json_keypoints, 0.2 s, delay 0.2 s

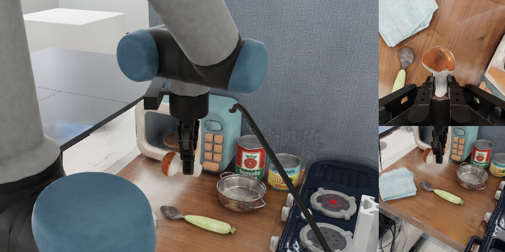R 385 69 76, -1 0 -100, 95 33 -1, 16. Camera -267 -222 479, 83 37 -41, 41 -91 0
{"arm": {"points": [385.5, 68.8, 196.4, 367.8, 63.1, 76.5, 401.8, 74.8, 76.3]}}

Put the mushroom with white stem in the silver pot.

{"arm": {"points": [398.7, 28.0, 196.0, 388.2, 12.9, 77.0, 408.2, 15.7, 76.6]}}
